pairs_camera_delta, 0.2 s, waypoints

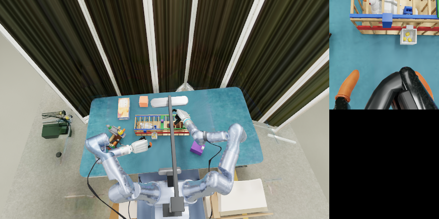R 50 68 1252, -93 18 31, 0 -85 52, 86, tips -45 74 132, -58 148 142, -43 77 79, -57 76 66, -73 78 57. L -153 237 1242, 1 13 99, 100 -3 -1, 87, tips 19 74 137, 32 153 142, 30 84 80, 44 81 69, 59 84 56. Camera 1354, -2 -51 -86

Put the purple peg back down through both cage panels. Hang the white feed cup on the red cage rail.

R: position x=+7 y=+0 z=-6 rotation rx=-0.1 ry=+0.0 rz=+0.2 grip=+7 thumb thumb_x=+0 thumb_y=+1 thumb_z=+0 index index_x=+0 index_y=-1 index_z=+0 little little_x=+0 little_y=+0 little_z=+0 | L: rotation rx=+0.0 ry=+0.0 rz=+0.0 grip=+6 thumb thumb_x=+0 thumb_y=+1 thumb_z=+0 index index_x=+0 index_y=+0 index_z=+0 little little_x=+0 little_y=+0 little_z=+0
